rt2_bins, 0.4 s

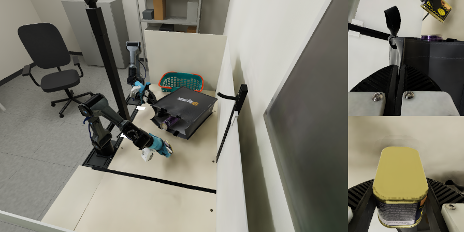R 356 -245 89, 31 46 -83, -78 62 6, 53. L 221 7 194, 79 -58 -17, -30 -14 -94, 1. Camera 500 -743 839, -14 70 -70, 98 20 0

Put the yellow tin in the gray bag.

0 125 141 149 154 96 136 224 128 128 128 128 128 128 255
